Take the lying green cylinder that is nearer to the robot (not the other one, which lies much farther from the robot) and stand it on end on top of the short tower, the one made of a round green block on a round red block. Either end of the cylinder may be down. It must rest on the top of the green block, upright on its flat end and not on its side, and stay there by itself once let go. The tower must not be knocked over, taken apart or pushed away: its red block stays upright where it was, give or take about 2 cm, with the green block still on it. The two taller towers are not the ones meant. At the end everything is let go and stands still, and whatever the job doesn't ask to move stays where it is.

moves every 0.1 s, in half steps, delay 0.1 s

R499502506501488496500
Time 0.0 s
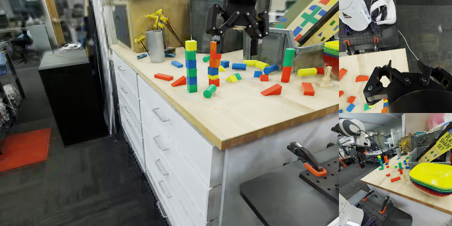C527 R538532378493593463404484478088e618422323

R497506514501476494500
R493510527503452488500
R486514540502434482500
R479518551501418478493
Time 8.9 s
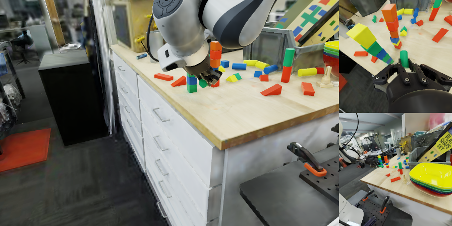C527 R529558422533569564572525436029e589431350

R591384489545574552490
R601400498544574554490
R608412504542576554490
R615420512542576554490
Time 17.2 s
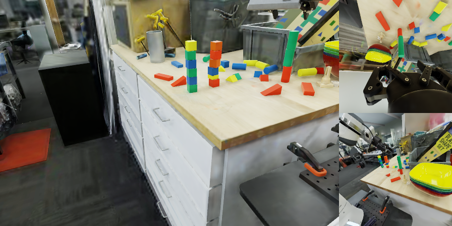C527 R598518440551570549431499573088e623423315

R499494498
R500492500
R500494502
R500496502
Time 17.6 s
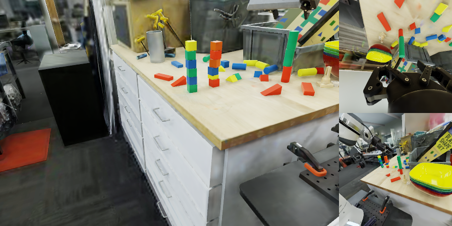C527 R598518439552571549432500573088e624423315

hold
hold
hold
hold
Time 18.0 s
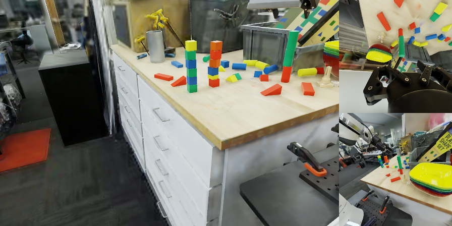C527 R598518439552570549432500573088e624423315

hold
hold
hold
hold
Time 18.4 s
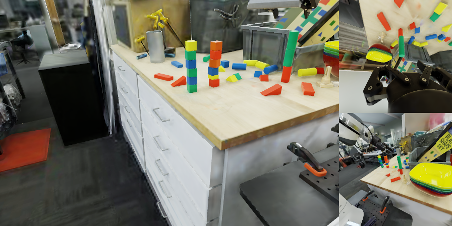C527 R598517439552570549432500573088e624423315

hold
hold
hold
hold
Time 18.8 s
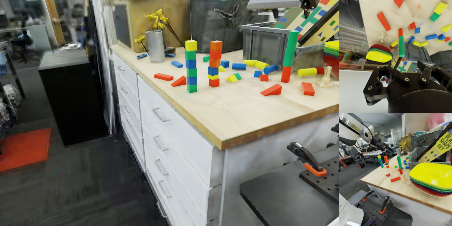C527 R598517439552570549432500573088e624423315

hold
hold
hold
hold
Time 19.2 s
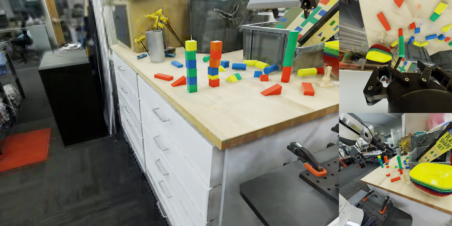C527 R598517439552570549432500573088e624423315

done
